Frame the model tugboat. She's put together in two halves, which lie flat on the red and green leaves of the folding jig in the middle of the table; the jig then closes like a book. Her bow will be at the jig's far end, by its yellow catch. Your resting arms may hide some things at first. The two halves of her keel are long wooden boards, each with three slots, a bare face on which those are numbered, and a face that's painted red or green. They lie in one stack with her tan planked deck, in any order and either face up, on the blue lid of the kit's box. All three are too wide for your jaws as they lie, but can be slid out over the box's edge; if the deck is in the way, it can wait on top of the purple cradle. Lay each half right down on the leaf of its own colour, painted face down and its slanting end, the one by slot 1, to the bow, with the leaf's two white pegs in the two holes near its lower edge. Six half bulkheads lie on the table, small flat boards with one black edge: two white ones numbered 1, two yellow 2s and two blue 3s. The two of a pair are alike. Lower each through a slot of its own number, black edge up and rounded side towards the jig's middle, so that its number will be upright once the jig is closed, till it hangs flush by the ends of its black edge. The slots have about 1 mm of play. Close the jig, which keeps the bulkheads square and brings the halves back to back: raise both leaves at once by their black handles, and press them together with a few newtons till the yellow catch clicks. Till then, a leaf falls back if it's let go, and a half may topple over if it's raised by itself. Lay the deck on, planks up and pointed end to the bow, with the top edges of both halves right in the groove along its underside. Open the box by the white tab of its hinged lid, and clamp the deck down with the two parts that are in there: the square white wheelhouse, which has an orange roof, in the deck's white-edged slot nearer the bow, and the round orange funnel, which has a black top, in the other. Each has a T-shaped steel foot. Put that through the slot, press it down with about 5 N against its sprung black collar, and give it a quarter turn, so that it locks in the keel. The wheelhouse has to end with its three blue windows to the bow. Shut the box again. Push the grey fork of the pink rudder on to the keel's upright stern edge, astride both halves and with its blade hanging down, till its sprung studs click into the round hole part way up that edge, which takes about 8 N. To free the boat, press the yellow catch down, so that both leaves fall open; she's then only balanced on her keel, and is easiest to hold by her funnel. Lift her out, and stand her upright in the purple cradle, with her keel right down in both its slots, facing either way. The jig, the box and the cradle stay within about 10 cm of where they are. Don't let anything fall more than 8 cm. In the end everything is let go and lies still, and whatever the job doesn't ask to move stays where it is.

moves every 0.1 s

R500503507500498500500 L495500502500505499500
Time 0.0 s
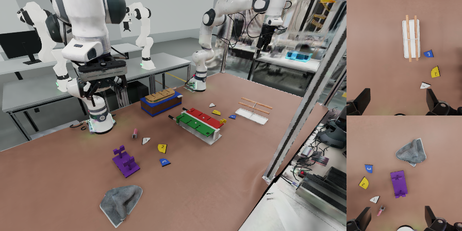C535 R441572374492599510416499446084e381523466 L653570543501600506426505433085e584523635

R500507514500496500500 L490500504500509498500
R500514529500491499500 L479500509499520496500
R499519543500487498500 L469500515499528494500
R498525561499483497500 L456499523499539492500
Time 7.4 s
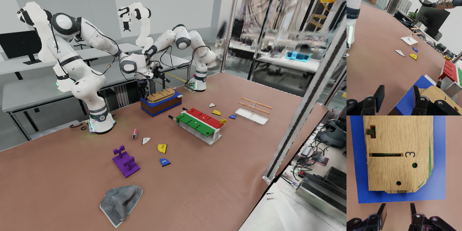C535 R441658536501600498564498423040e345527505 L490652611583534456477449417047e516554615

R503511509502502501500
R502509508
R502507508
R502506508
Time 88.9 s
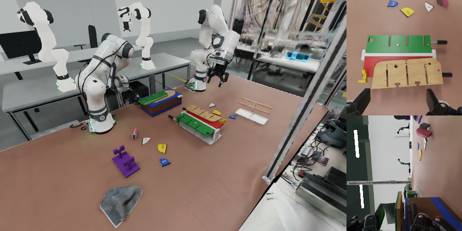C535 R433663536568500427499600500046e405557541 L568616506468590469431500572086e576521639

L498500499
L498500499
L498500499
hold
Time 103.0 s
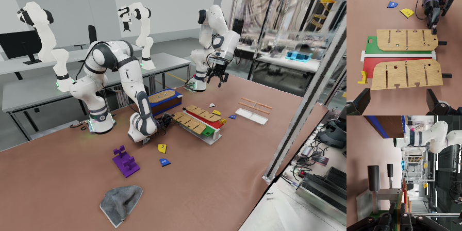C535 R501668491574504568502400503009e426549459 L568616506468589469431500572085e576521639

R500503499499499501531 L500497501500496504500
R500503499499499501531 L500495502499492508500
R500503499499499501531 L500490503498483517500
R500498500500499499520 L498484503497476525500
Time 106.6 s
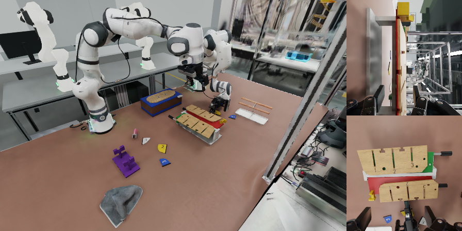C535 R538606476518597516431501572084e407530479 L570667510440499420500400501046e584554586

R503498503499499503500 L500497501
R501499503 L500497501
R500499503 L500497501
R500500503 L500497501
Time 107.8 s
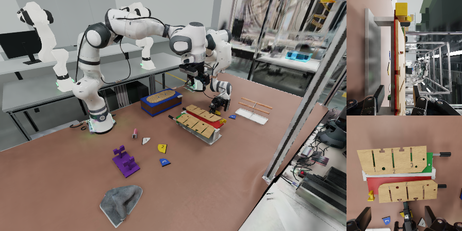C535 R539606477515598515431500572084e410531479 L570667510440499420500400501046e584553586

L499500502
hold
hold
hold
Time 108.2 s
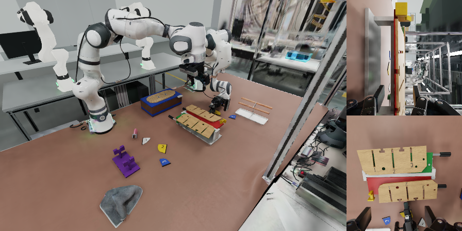C535 R539606477515598515431500572084e410531479 L570666511440499420501400501046e584553587

hold
L496501495
L492501491
L488500486
L485501481
L483502477
L483502474
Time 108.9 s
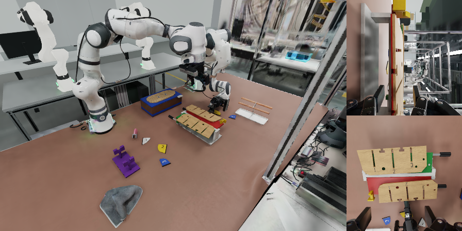C535 R539606477515598515431500572084e410531480 L566665508439499421501400501046e583552587

L485503475
L486504476
L491504481
L494505485
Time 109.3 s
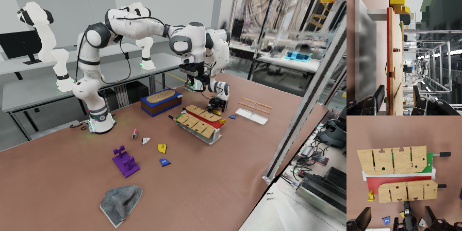C535 R539606477515598515431500572084e410531480 L563665504439499421501400501046e581552587

L497505488
L498505489
L498505490
L498505490
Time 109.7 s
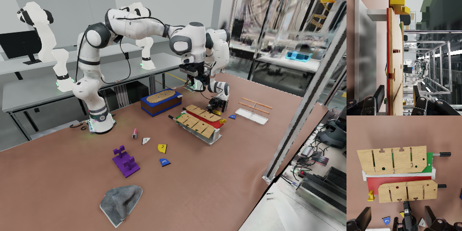C535 R539606477515598515431500572084e410531480 L563665503439499421501400500046e581552587

L497505491
L498505494
L499505497
L500505499
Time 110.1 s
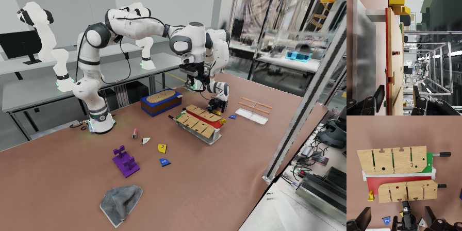C535 R539606477515598515431500572084e410531480 L562665501440500420500400500046e581552586

L501505500
L501504500
L501502500
hold
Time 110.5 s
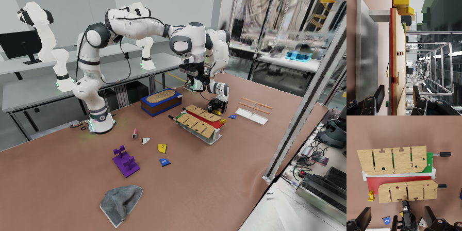C535 R539606477515598515431500572084e410531479 L562667501440500420500400500046e581553586

hold
L500498501
L500498501500500500460
L500498501500500500460
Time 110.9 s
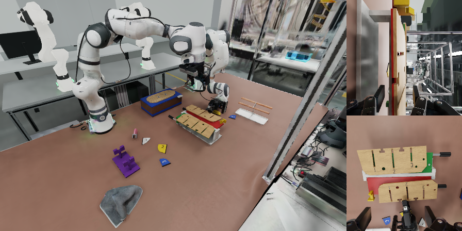C535 R539606477515598515431500572084e410531479 L562667501440500420500400500038e581554586

L500498501500500500460
L500498501500500500470
L500498501500500500485
L500498501500500500492
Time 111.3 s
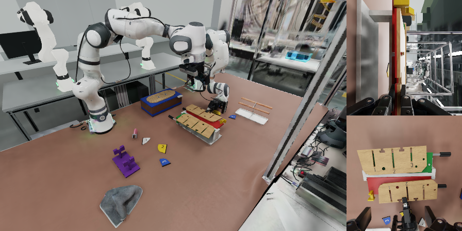C535 R539606477515598515431500572084e410531479 L562667501440500420500400500009e581554586

L500498501500500500492
L500498501500500500492
L500498501
L500498501
L500498501
L500498501
L500498501
L500498501
L500498501
L500498501
L500498501
L500498501
L500498501
L500498501
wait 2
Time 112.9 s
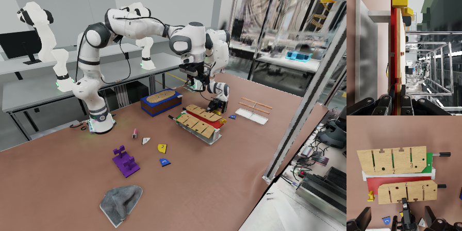C535 R539606477515598515431500572084e410531479 L562666501440500420500400500009e581553586

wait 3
L498500498502502498492
L496498497503505496492
L495497495504507495492
L493496495505509494492
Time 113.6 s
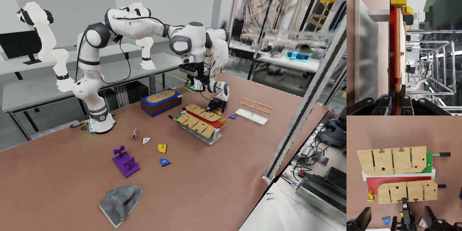C535 R539606477515598515431500572084e410531479 L562665501438503421498400498009e580551587

L495497495504508495492
L497500496503506496492
L498503498502504497492
L498505499501504498492
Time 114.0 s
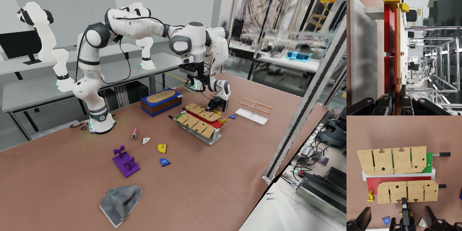C535 R539606477515598515431500572084e410531479 L561664500436506423495400495009e579549589

L498506500501504498492
L498506500501504498492
L500505499501503499492
L501504497
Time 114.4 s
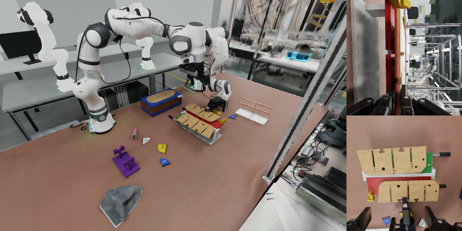C535 R539606477515598515431500572084e410531479 L560664501434508425494400495009e579549589

L501503497
L501503498
L501504499
L501504500
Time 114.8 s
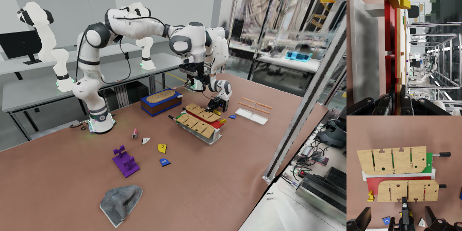C535 R539606477515598515431500572084e410531479 L560665500434509425493400494009e579549589

L501503500
hold
hold
L500497500
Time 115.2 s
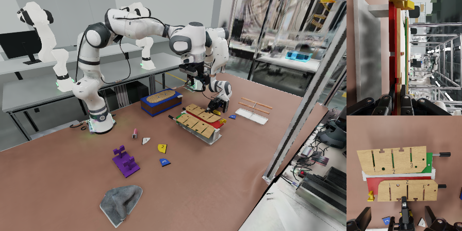C535 R539606477515598515431500572084e410531479 L561666500434509425493400494009e579550588

L499497500
L499497501
L498497501
L498499501
L498501501
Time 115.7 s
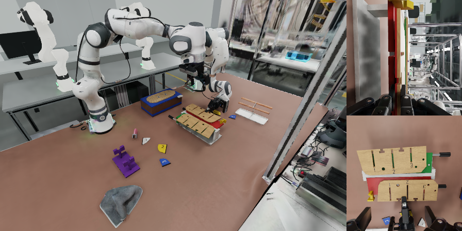C535 R539606477515598515431500572084e410531479 L561665500434508425494400494009e579550588

L499503501
L500505501
L500506501
L500508501
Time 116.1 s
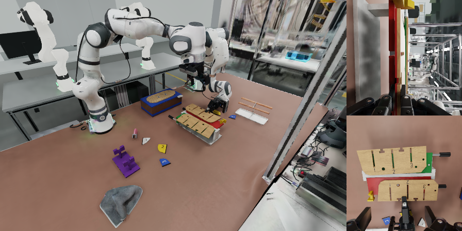C535 R539606477515598515431500572084e410531479 L561666500434508425495400494009e579550588

L500507501
L499506500
L499505500
L498504500
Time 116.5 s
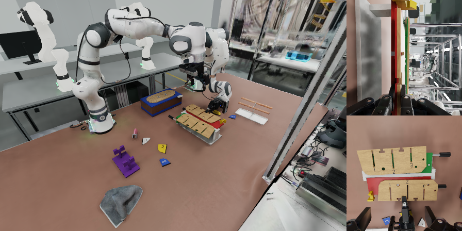C535 R539606477515598515431500572084e410531479 L561667500434508425495400494009e579551588

L498504500
L498504500
L498504500
L498503500
L498503500
L498503500
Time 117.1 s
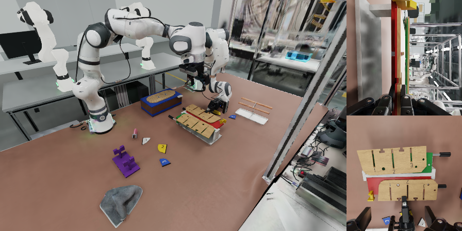C535 R539606477515598515431500572084e410531479 L561667500434508425495400495009e580551587

L498502500
L498502500
L498502500500500499538
L498502500500500499538
L498502500500500499538
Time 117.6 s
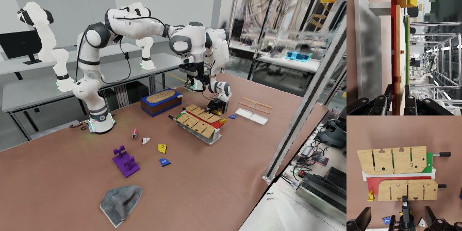C535 R539606477515598515431500572084e410531479 L560667500433507426494400495026e579552587

L502501500501500499526
L506499498501499499514
L507498498
L507498499
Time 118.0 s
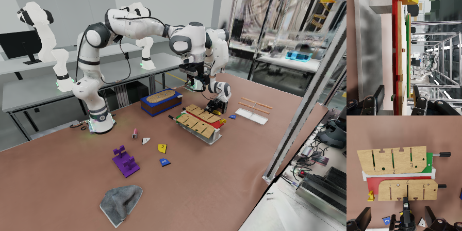C535 R539606477515598515431500572084e410531479 L559668500433508426494400495047e579552587

L506498499
L503498500
L501498500
L499498500
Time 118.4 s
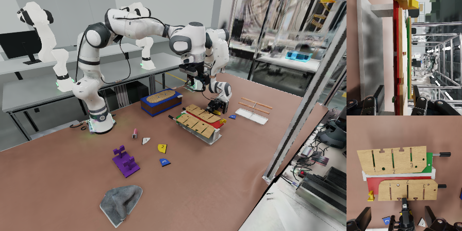C535 R539606477515598515431500572084e410531479 L561668500434508426493400495047e580552587

L498497500
L498497500
L498497500
L498498501
L499499501
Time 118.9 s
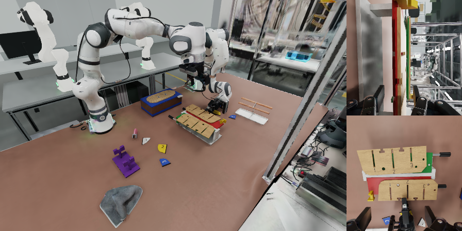C535 R539606477515598515431500572084e410531479 L561667500434509426493400494047e579551587

hold
L504500506
L508500510
L511499515
L513498519
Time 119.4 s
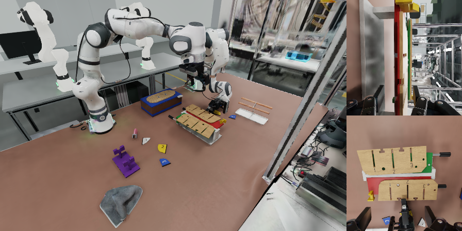C535 R539606477515598515431500572084e410531479 L563668501435510425493400493047e580551587

L513496522
L513494523
L512493522497502501500
L511492521497502502500
